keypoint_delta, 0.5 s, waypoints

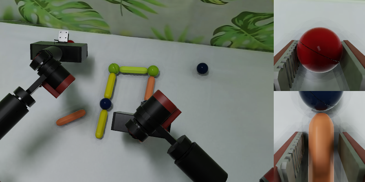R 22 916 359, 7 91 42, 99 0 -17, 32. L -212 913 608, 4 77 64, 100 0 -7, 34. Camera 932, 0 90 45, 100 0 0

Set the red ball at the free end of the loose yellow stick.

R500474500504501499495501501 L499476501466500501535500497
